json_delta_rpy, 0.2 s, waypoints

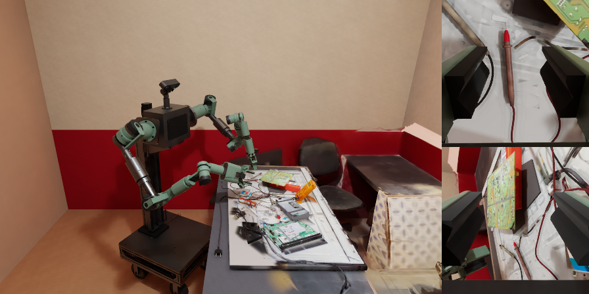R 700 -98 160, 44 79 -43, -1 -48 -88, 50. L 616 134 124, 25 7 -97, 65 -75 11, 39. Base. Head 0 40. Camera 1277 -1438 874, -47 81 -34, 87 50 0

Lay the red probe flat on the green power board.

{"right": {"position": {"x": 0.1, "y": 0.0, "z": 0.2}, "rotation": {"roll": 0.0, "pitch": -0.1, "yaw": 0.0}, "grip": 0.69}, "left": {"position": {"x": -6.6, "y": -7.4, "z": -1.1}, "rotation": {"roll": 1.1, "pitch": 0.6, "yaw": 0.4}, "grip": 0.44}}
